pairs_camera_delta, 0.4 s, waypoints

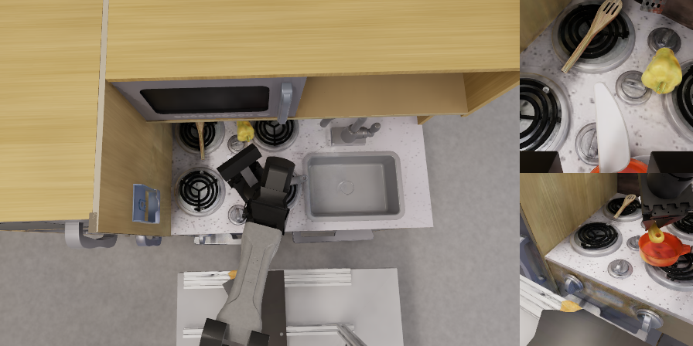R -23 29 924, -37 -38 84, 81 -58 9, 17. Camera 995, 0 -18 -98

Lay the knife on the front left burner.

position x=-68 y=+17 z=-12 rotation rx=-8.3 ry=+5.2 rz=+9.6 grip=-17
